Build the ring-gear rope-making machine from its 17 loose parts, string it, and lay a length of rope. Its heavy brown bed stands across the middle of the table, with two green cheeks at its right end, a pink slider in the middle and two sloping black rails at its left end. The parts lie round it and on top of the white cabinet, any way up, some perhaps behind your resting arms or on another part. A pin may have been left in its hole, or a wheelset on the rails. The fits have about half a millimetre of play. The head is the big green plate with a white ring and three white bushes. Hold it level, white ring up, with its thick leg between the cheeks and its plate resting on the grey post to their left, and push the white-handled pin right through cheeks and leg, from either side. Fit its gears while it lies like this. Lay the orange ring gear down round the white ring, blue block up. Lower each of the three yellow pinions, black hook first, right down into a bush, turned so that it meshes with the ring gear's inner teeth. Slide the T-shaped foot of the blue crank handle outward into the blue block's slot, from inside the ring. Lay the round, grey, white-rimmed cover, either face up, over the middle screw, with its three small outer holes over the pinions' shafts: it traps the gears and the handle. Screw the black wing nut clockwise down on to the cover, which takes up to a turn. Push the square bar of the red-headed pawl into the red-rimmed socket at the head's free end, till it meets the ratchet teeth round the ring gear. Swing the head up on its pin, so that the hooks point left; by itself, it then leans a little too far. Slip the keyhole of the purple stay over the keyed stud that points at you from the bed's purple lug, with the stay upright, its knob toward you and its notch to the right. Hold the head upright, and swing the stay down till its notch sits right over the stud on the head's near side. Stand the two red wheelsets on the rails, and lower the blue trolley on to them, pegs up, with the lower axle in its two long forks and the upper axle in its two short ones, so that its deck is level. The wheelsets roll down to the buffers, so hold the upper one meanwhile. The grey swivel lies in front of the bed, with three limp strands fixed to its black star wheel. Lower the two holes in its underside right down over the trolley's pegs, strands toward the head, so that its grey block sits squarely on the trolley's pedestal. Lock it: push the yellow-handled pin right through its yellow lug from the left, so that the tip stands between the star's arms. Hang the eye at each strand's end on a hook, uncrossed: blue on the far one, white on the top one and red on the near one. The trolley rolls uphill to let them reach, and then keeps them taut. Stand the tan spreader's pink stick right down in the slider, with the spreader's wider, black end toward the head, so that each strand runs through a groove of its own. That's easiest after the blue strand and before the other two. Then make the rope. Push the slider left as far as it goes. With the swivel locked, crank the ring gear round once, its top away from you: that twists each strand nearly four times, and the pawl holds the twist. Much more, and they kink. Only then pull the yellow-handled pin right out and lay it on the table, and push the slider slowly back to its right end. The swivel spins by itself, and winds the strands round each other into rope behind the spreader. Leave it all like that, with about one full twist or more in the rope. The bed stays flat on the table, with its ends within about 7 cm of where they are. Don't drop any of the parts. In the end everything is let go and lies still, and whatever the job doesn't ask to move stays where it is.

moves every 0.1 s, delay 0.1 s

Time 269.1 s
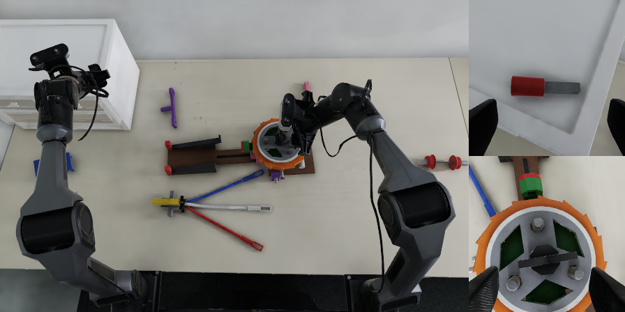C569 R525713349453588509511495599069 L395685372474572564592498540083

L497499501
L497498501
L497499501
L498499501
hold
